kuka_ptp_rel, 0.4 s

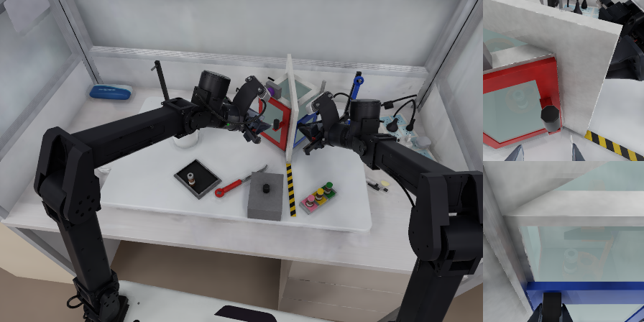R joints 14 111 79 1 -35 -22, 496 -83 110, 53 73 -43, 81 -59 1, 12. L joints -25 103 84 -14 23 16, 451 24 159, 52 -68 -52, -79 -61 1, 31. Camera -110 -37 710, 61 13 -78, 18 -98 -2

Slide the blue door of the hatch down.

R: PTP_REL {A1 -0.01, A2 0.78, A3 -1.26, A4 1.98, A5 0.02, A6 -0.02}
R: GRIP(0.0)
L: GRIP(32.0)
